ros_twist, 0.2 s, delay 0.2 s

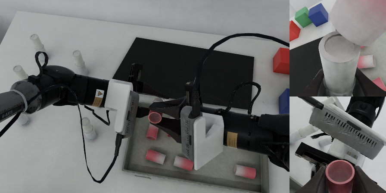R 314 0 199, 20 92 -34, 53 19 82, 24. L 375 2 123, 18 -90 -39, -89 2 -45, 23. Camera 91 -12 681, 47 8 -88, 17 -99 0

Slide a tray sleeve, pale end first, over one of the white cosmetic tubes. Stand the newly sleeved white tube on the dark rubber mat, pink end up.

right_twist: {linear: {x: 0.002, y: 0.001, z: -0.003}, angular: {x: -0.01, y: 0.01, z: 0.00}}
right_gripper: {position: 0.013}
left_twist: {linear: {x: -0.001, y: -0.001, z: 0.000}, angular: {x: 0.00, y: -0.01, z: -0.01}}
left_gripper: {position: 0.011}
